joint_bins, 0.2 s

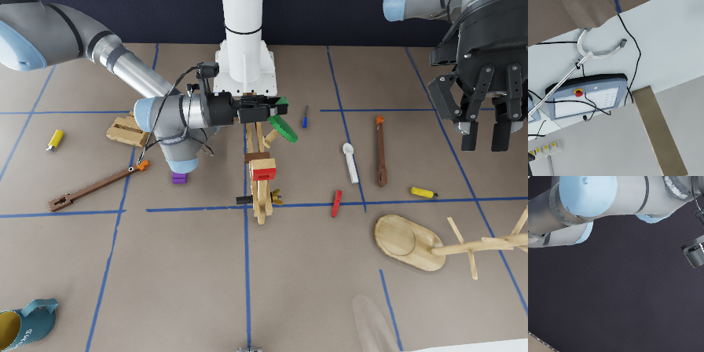R joints 33 -37 51 40 111 -8, 453 87 312, -1 100 7, 84 -3 55, 65. L joints -55 -113 -120 -108 -79 147, 661 322 466, 86 -5 -50, 22 93 29, 32. Camera 807 5 703, -41 7 -91, 6 100 5

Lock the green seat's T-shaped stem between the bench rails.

128 128 128 128 128 128 73 133 135 123 109 95 98 91
